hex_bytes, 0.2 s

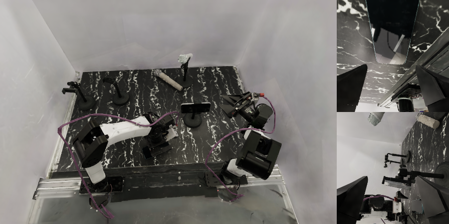R 277 708 510, -58 1 81, 13 99 8, 90. L -86 868 330, 4 100 3, 42 1 -91, 90. Camera 928, 0 85 53, 100 0 0

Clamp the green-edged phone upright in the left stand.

8008008008008008000148087FF80480180A801000
